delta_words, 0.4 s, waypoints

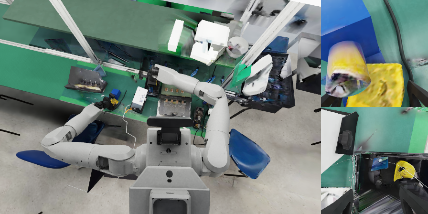R -91 1261 601, -24 97 1, 8 1 100, 60. L -429 1409 486, 31 82 48, 79 6 -61, 81. Camera 1436, -1 95 30, 100 1 0

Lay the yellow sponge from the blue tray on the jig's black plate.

R right 0 close 1 L right 0 tipaway 0 close 4
